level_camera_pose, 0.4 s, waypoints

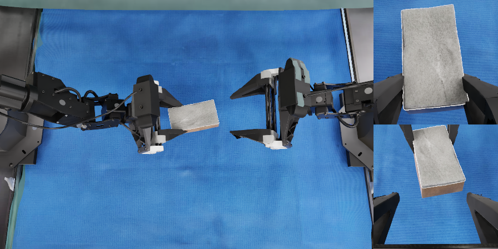R 105 541 142, -85 52 2, 2 0 100, 69. L -17 589 142, 82 56 7, 9 0 -100, 46. Camera 676, 0 98 21, 100 0 0
R526635285415552502502500600069 L496647285582556507509500400046

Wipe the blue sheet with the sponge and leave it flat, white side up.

R524636284416553501501500600069 L496648284582558501501500400031
